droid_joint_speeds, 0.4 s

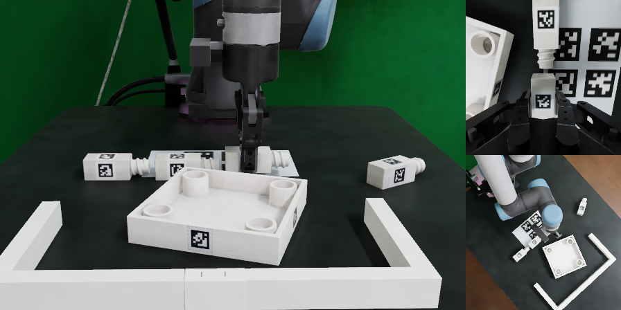R joints -199 -86 147 -151 -90 72, 349 23 32, 0 0 -100, -100 2 0, 28. Camera 1064 -34 270, -95 5 -31, 5 100 1

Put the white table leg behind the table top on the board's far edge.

[-0.01, -0.05, -0.01, 0.07, 0.01, -0.01, 0.35]
